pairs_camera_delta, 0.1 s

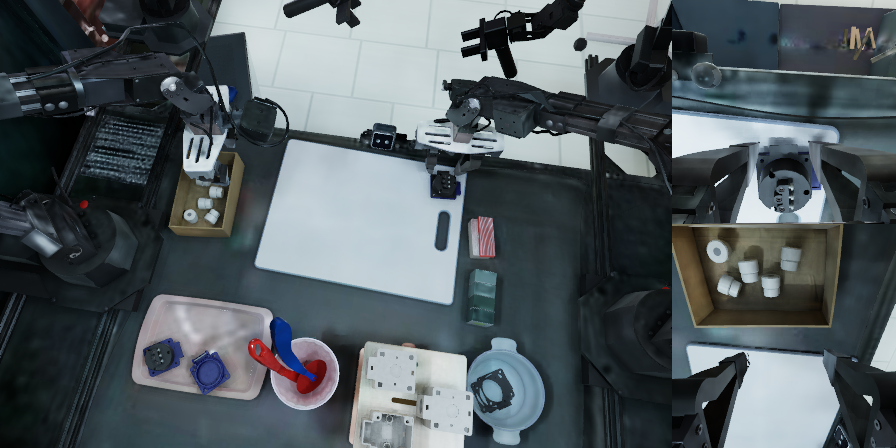R -187 -105 739, 13 36 93, 9 -93 35, 61. L 210 -106 834, 0 34 94, 100 9 -3, 40. Camera 769, 0 -35 -94

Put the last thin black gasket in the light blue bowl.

R: position x=+0 y=+0 z=+0 grip=+1 | L: position x=+1 y=+2 z=+6 rotation rx=-0.5 ry=+0.5 rz=-0.1 grip=-1
